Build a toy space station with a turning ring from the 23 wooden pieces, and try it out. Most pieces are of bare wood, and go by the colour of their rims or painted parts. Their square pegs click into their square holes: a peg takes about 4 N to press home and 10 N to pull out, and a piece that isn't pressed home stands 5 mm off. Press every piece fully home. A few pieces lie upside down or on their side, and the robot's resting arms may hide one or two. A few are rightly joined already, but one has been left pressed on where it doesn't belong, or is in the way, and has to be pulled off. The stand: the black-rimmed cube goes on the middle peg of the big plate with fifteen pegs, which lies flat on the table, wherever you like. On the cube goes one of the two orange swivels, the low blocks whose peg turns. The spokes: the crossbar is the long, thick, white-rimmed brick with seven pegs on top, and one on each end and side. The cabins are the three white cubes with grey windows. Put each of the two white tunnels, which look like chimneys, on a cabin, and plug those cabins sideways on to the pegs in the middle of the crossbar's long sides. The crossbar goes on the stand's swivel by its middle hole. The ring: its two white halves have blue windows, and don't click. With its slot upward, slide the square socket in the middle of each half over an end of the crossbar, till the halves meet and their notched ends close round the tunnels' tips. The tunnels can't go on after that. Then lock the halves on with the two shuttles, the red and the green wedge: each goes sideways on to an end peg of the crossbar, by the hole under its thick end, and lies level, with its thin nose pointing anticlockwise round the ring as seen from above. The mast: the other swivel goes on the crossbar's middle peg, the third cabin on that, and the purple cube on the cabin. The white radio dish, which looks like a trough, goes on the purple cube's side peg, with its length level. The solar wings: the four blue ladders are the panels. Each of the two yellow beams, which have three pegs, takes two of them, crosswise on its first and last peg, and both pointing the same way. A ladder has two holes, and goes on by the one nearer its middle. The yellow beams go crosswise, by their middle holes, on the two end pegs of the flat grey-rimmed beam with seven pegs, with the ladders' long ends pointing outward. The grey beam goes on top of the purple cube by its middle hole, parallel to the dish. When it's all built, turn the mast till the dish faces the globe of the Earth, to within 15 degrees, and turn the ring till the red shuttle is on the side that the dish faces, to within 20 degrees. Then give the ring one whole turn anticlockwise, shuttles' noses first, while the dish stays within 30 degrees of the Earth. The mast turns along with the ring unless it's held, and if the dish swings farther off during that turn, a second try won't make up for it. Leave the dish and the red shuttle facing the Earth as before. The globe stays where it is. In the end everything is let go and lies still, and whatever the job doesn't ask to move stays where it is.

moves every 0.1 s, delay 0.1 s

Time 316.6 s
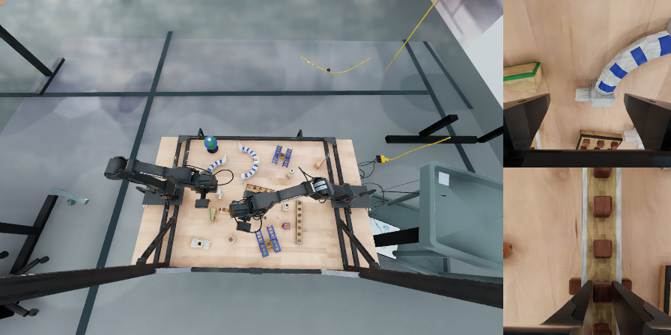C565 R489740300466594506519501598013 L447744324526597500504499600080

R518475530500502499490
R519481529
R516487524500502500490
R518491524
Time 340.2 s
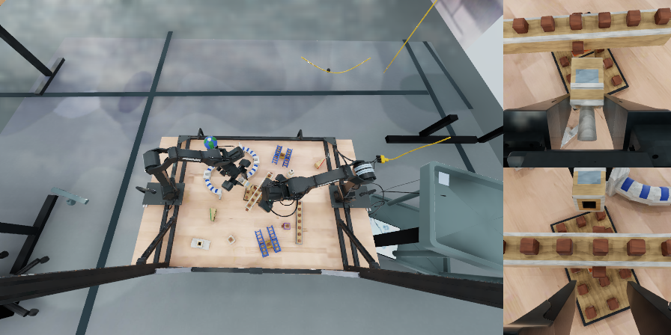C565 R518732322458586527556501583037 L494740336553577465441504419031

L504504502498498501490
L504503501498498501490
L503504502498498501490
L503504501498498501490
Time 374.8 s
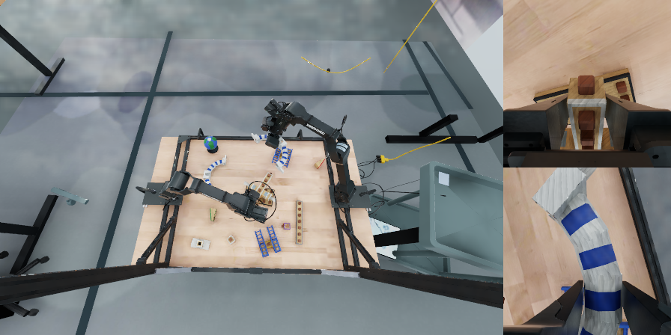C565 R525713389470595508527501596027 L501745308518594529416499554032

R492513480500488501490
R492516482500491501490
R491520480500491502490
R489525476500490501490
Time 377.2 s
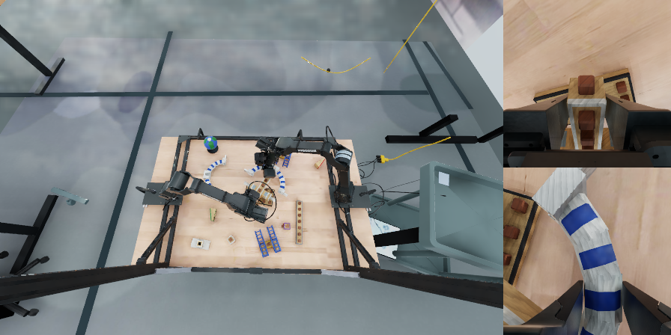C565 R515742361466594496492501600027 L501745308518594529416499554032

R498499499
R498499497501500500490
R497499496
R497500496501499500490
R496499497
R497499497501498501490
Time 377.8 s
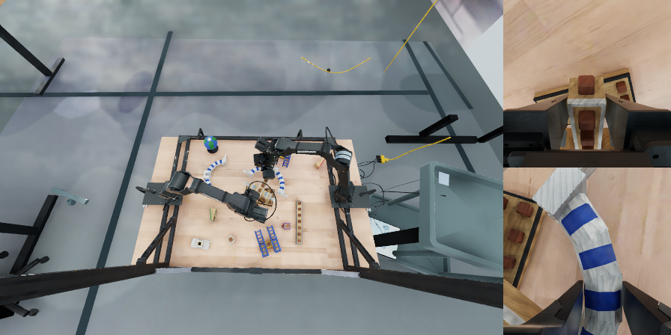C565 R514742360466594497491500600027 L501745308518594529416499554032

R497499496
R497500497
R497499497
R497500496501499500490
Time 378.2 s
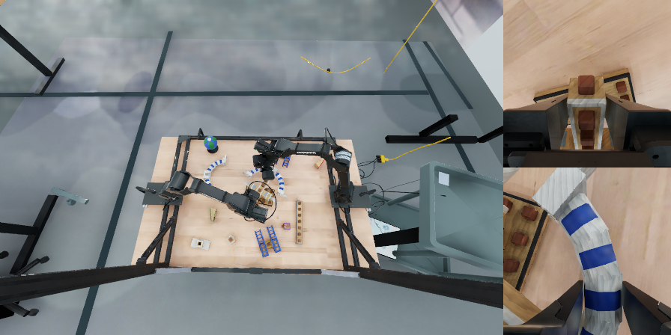C565 R513742359466594497489499599027 L501745308518594529416499554032

R497499495
R497500495
R497500496
R498500497
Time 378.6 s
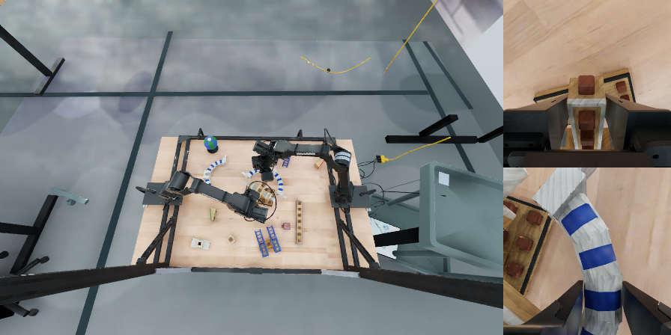C565 R512741357466594498488498599027 L501745308518594529416499554032

R498500497
R498500496
R498500497
R498500497
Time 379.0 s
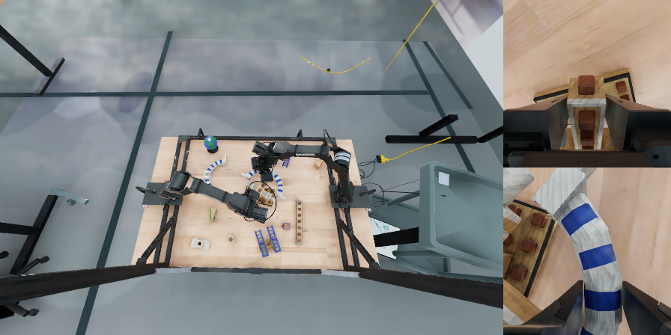C565 R511742355466594498488498599027 L501745308518594529416499554032

R497500496
R497500496
R498500497
R498500498
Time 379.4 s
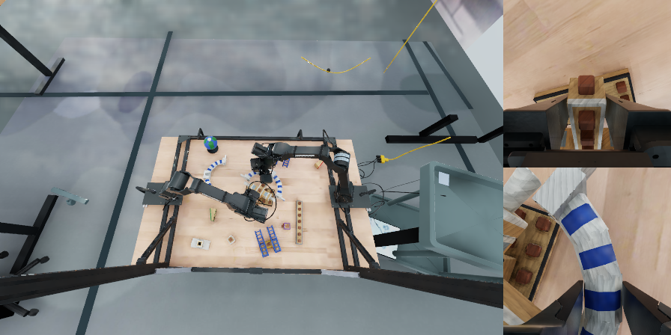C565 R510742354466594498488498599027 L501745308518594529416499554032

R497500496
R497499495
R497500496
R497500497
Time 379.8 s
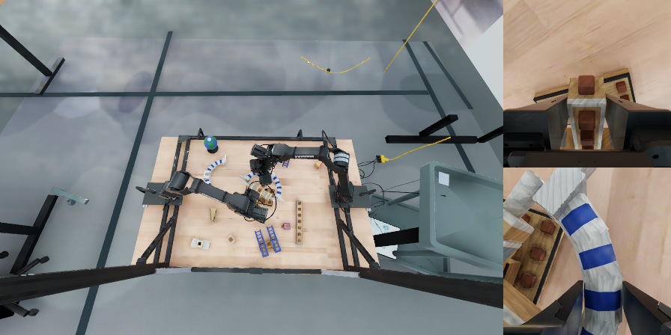C565 R509742353466594498488498599027 L501745308518594529416499554032

R497500497
R497500496
R497499496
R498499497
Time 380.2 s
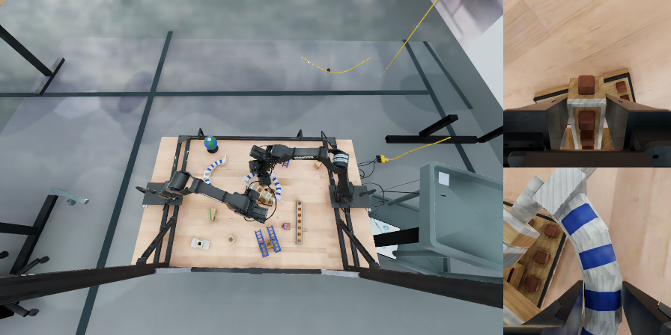C565 R508742351466594498488498599027 L501745308518594529416499554032

R497499496
R497500495
R497499497
R498500497499499500490
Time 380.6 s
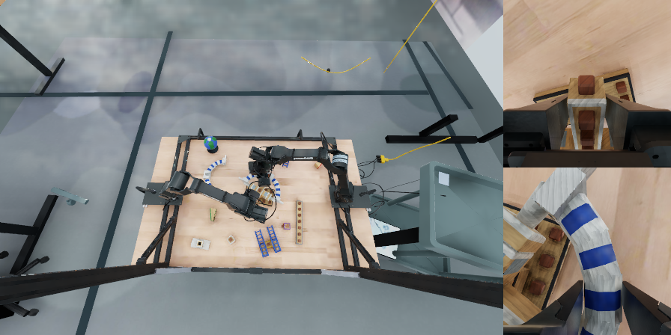C565 R508742350466594498488498599027 L500745308518594529416499554032

R497499496
R497499496
R498499496499499501490
R498499494
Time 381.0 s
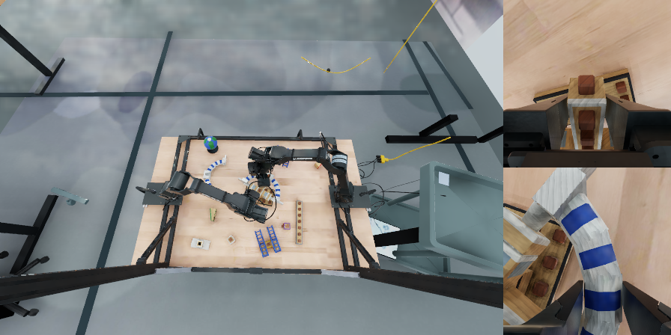C565 R507742349466594497488499599027 L500745308518594529416499554032

R498500494
R497499494
R497499493499499501490
R496499493
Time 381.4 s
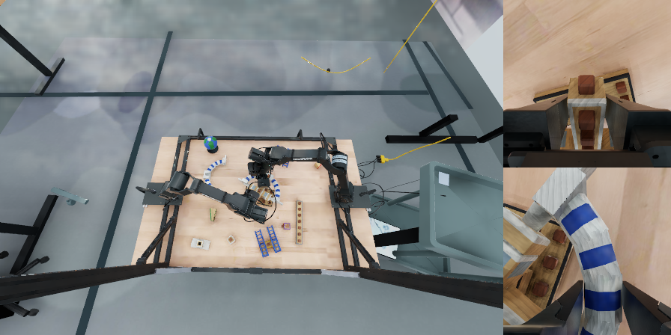C565 R507742348466594497488499599027 L500745307518594529416499555032

R496499492
R500500500500500500490
R500500500
hold
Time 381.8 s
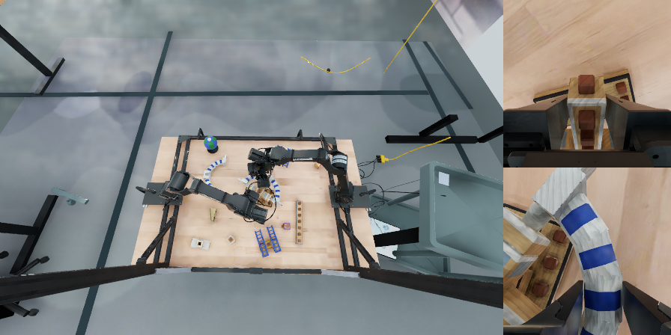C565 R507742348466594497488499599027 L500745307517594529416499555032

R498500498 L501499501
R498499498
R499499499
R500500500500500501490
R499499501501500501507 L501500499500500500507
L499501497
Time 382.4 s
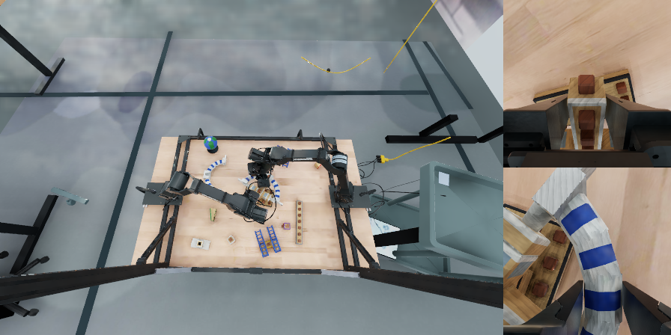C565 R507742348466594497488499599027 L500745307517594529416499555032

R499500500500500500525 L500500498499500500525
R499500500500500500524 L500500499499500500524
R500500500500500500516 L500499500500500500516
hold
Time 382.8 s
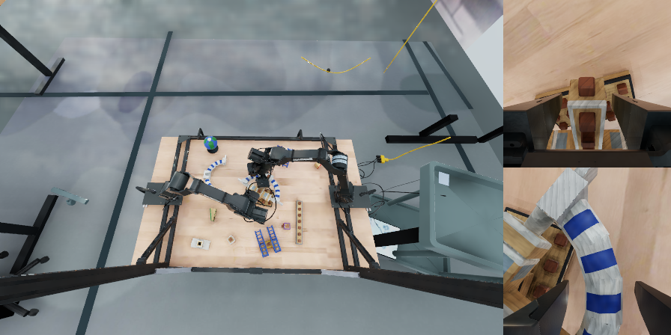C565 R506741348465594497488499599049 L500745307517594528416499555054

hold
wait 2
R503490500 L499489499
R505480500 L498479497
R505474500 L497474496
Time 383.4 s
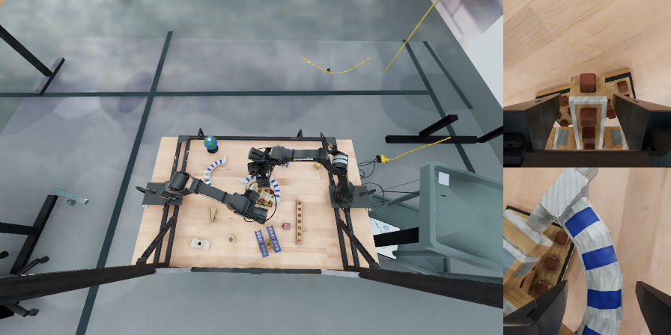C565 R507739348466594497488499599050 L500743306518594528416499555055

R505474500 L496474496
R506482498497494500500 L486480491499506502500
R508488496495487500500 L476484484499512504500
R506495496495489500500 L479491486499510504500
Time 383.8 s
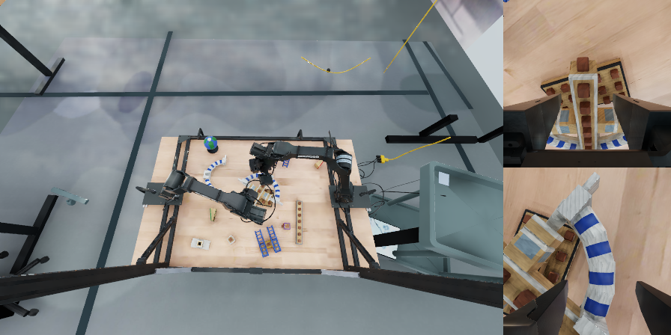C565 R509730347466594493483501599050 L496733304517595527419498558055

R506497495495488501496 L479493495500511505500
R508497494493486502500 L476493502500515507500
R509497494492483503494 L474493506500518508500
R509498493492483503500 L475494509499518508500
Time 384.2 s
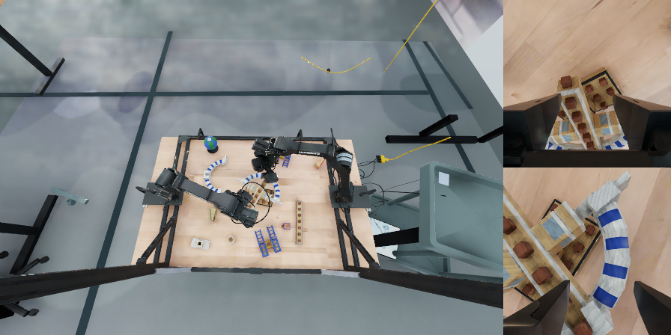C565 R512729345467592478465509593047 L487729302514596524432492573055

R508497494491484505495 L477496513499518507500
R508497494491484506500 L478498515499518507500
R507497494491485508495 L479499516499519507500
R507497496491486509500 L479500517499519507500
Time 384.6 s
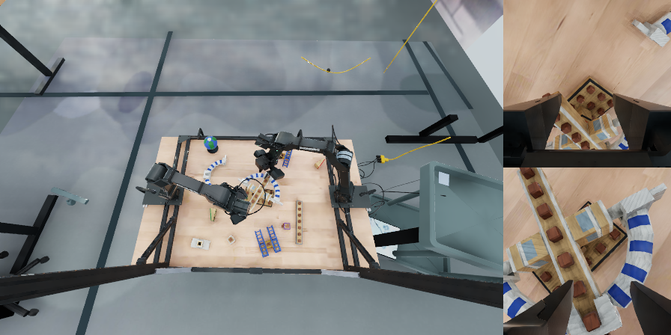C565 R515727343467585460445517582041 L478728307510598519453488588055

R506497496491486510495 L479501518498519507500
R506497497491487511500 L480502519498518507500
R505497497492488513500 L480503519498518506496
R505497497492489513500 L480504520497519506500
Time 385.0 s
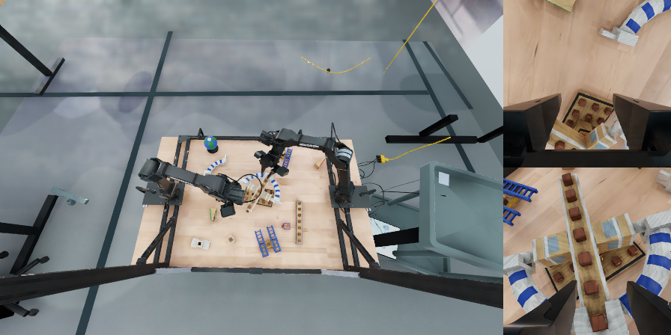C565 R518726341464574443428516568036 L470728315505599514478487597055

R504497499492491514500 L480504520496519505500
R504497499492492515500 L480504520496519504500
R504500501492493516500 L480505520496519504500
R504502501493493516500 L480506520496519504500
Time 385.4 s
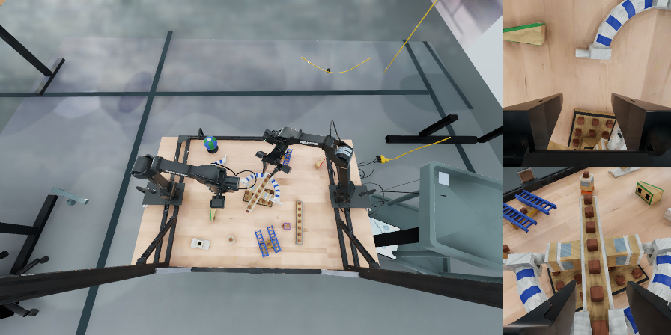C565 R520724340458559431418507557036 L462729323501600508505492600052

R503502501496496510500 L481507520496519502500
R501500500499499504500 L481507519495519501500
L480509519495519501500
L480509519495519500500
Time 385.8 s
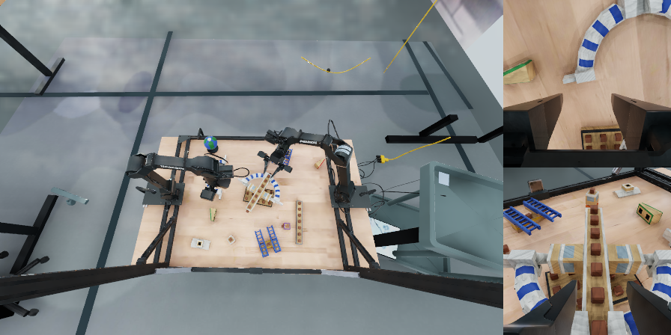C565 R521725340454550427415500553036 L455731332499600501531499595052

L480509519495519499500
L480509519495519498500
L480510518496519497500
L480511518496519496500
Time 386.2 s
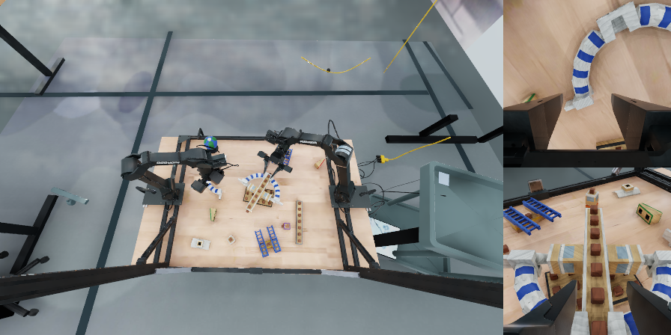C565 R521725340454550427415500553036 L446735340500600494554505584052

L480511518496518495500
L482510517497516495500
L487508512498512496500
L490506510499508497500
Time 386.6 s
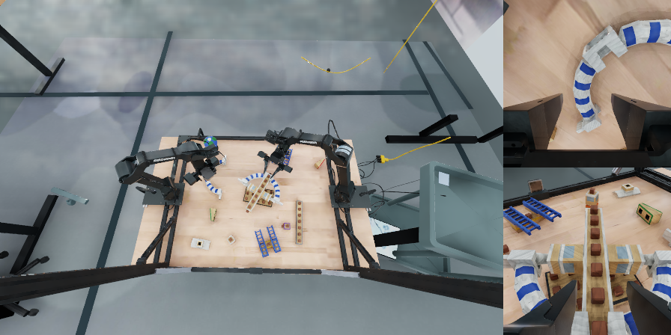C565 R521725340454550427415500553036 L439739347504599488573505568052

L492505509500506497500
L493504509500505497500
L495503507500504498500
L496503505500503498500
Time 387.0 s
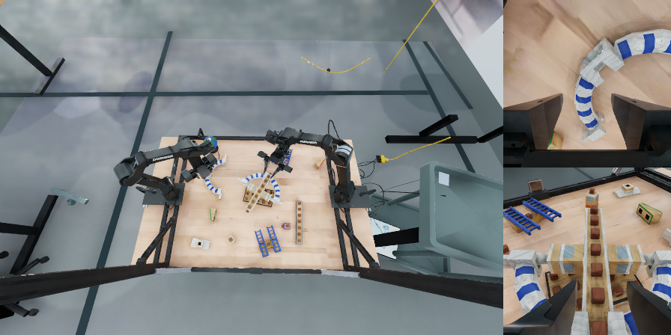C565 R521725340454550427415500553036 L436741350507599487578502562052

L496503504500503499500
L496503503500503499500
L497502503
L497502503499502499500
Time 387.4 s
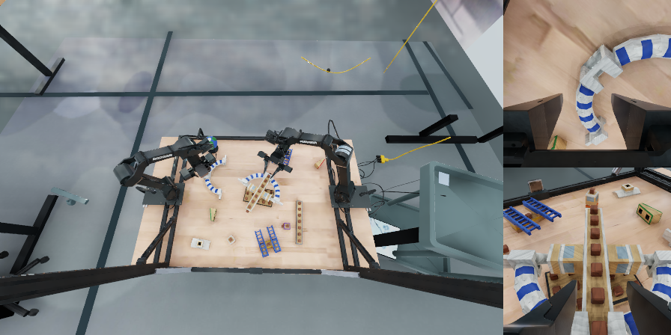C565 R521725340454550427415500553036 L435741352508599487581501559052

L497502503
L498502501500502499500
hold
hold
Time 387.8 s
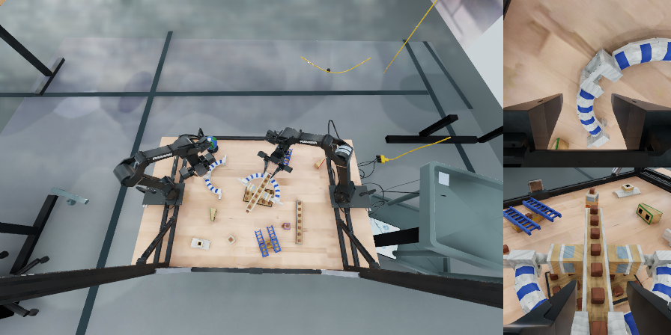C565 R521725340454550427415500553036 L434742353509599487582500557052

hold
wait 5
R497508497 L505503491
R495517493499500499500 L511505483
R494520490 L513506479
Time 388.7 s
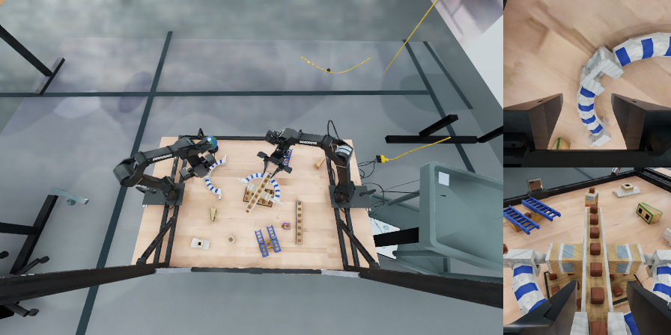C565 R520727340454550427415500553036 L435743351509599487583500556052

R495518491 L513506479
R496511494 L514507480
R497507496 L513508482
R498505498 L508513488
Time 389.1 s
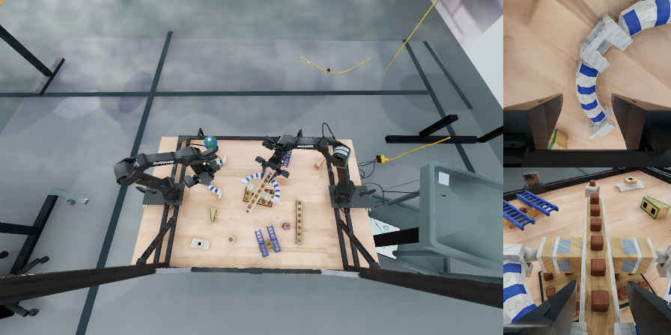C565 R518733337455550426415500553036 L440745343510599487582499557052

R499504498 L504516494
R500503499 L501512498
R500502499 L500509499
L501509499
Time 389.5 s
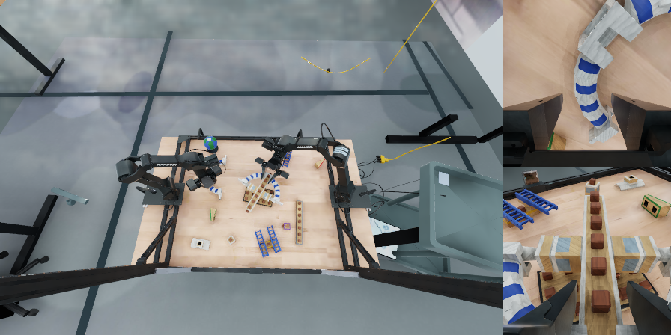C565 R518734336455550426415500553036 L442750340510599487582499557052

L501510500
L500508500
L500506500
R500500500500500500464 L500505500
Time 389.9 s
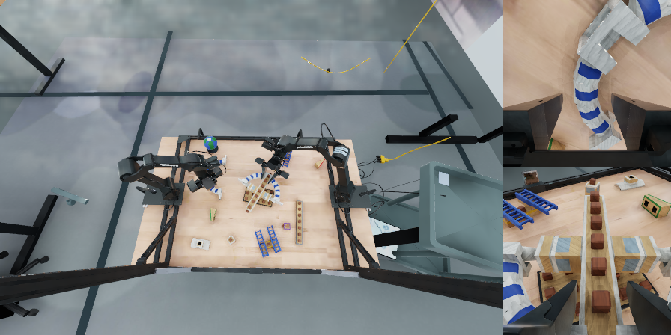C565 R518734336455550426415500553036 L442753340510599487582499557052

R500500501500500500464 L500505500
R500500500500500500477 L500505500
R500501500500500500488 L499505499
R500500500500500500488 L500504500
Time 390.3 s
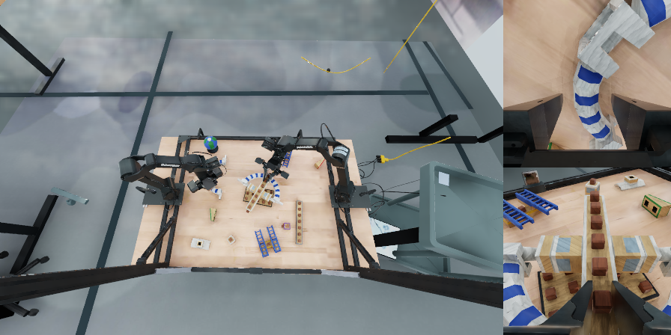C565 R518734336455550426415501553013 L442755340510599487582499557052

R500500500500500500488 L500503500
hold
L500500500499500500460
L500500501499500500460
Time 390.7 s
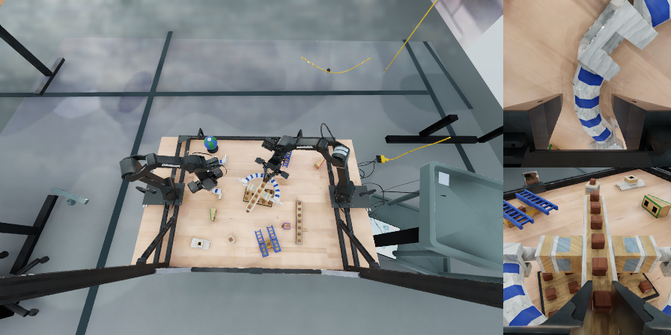C565 R518734336455550426415501553013 L442756340510599487582499557045

L501500501500500500461
L500500500500500500474
L500500500500500500474
L500500500500500500474
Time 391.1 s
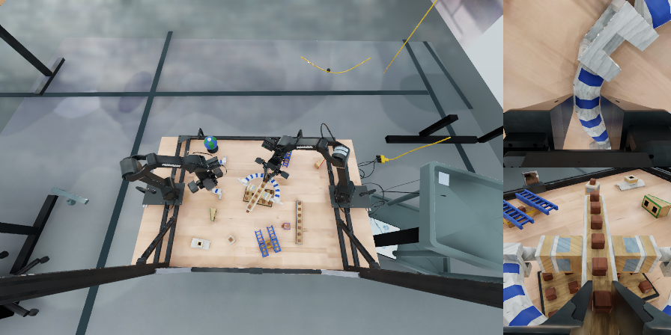C565 R518734336455550426415501553013 L442756340510599487582500557027

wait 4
L500489500
L500477500
L506470493500498501490
L510470486500495502490
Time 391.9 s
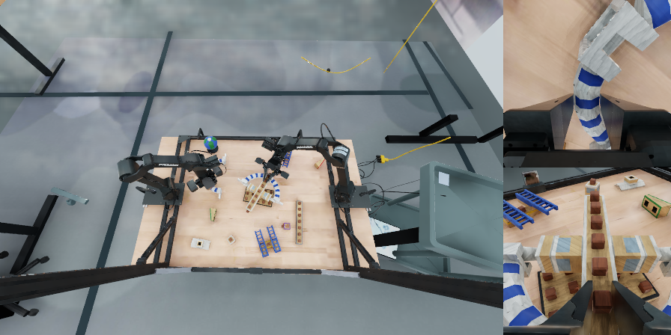C565 R518734336455550426415501553013 L442751339509599487582500557027

L518469475501491503490
L524468469502487503490
L529469465502484503490
L530471465502483502490
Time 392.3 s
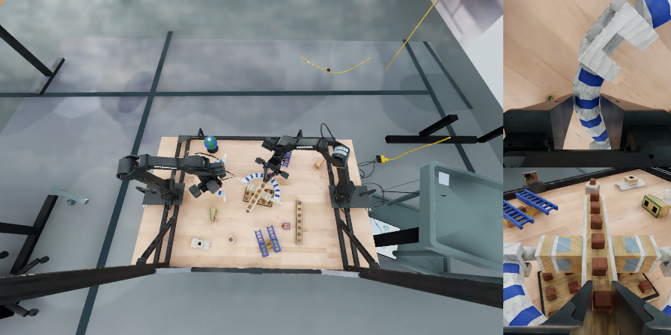C565 R518734336455550426415501553013 L450738329507599490574502568027

L526477468501485501490
L523481472501486500490
L521485476501488500490
L522487475501488500490
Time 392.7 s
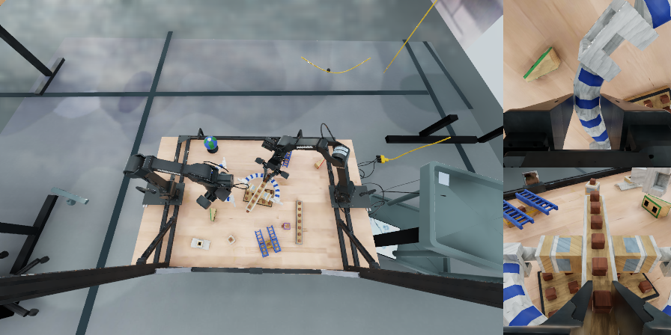C565 R518734336455550426415501553013 L461729317508599493558501581027

L522488473501487499490
L521489473500487499490
L522492473500487499490
L524494473500487499490
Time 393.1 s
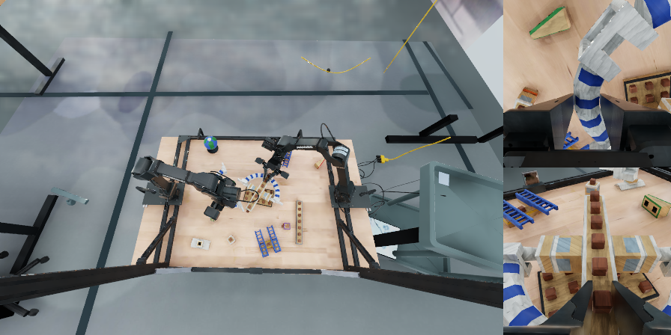C565 R518734336455550426415501553013 L469725306509599496542500591027

L523495475500487498490
L524498476499487498490
L525502476499486499490
L524502478500487499490
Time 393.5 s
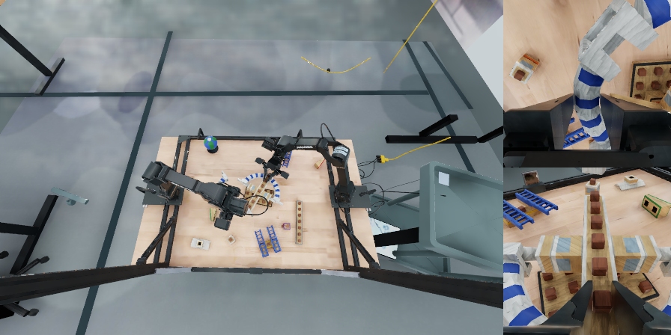C565 R518734336455550426415501553013 L479724296512599498526499597027

L525506480500488498490
L529510482499488498490
L528512484499488498490
L528515490499488498490
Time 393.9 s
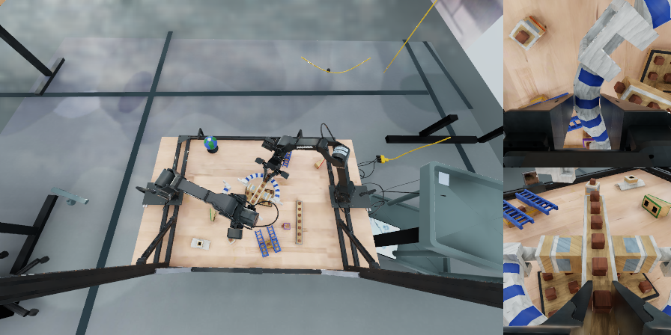C565 R518734336455550426415501553013 L489728288514599500509499600027

L528518495500489498490
L527518497499491499490
L517511498500495499490
L512509503500496499490
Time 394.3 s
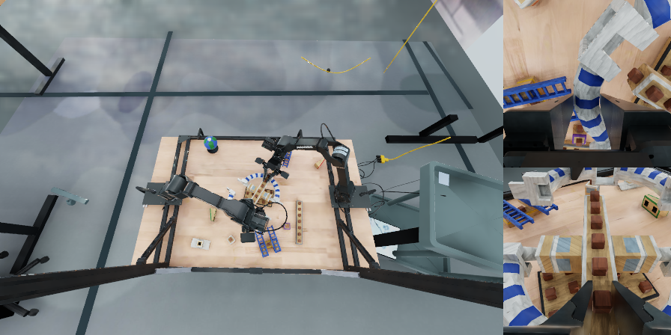C565 R518734336455550426415501553013 L500735286516599502495499600027

L512510506500497500490
L512510506500497500490
L510508505
L507506503
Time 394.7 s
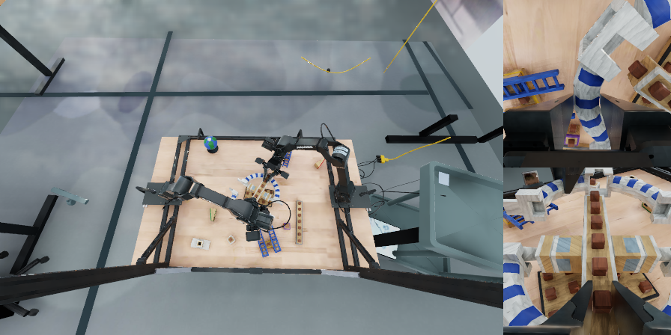C565 R518734336455550426415501553013 L504738288516599503491499600027

L506505503500499500490
L505505503
L505503502500499499490
L503503502
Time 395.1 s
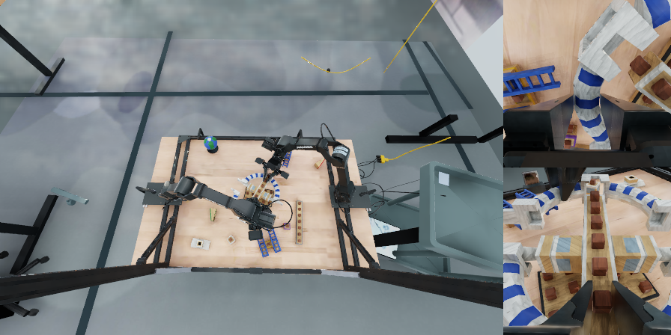C565 R518734336455550426415501553013 L506741289517599503489499599027

L503504502500499500490
L503504502
L503502501
hold
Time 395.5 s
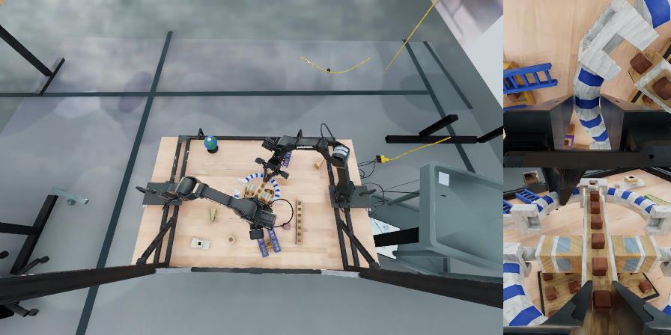C565 R518734336455550426415501553013 L507742289517599503488499599027

hold
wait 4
L501499502
L502500504
L502499505500499500490
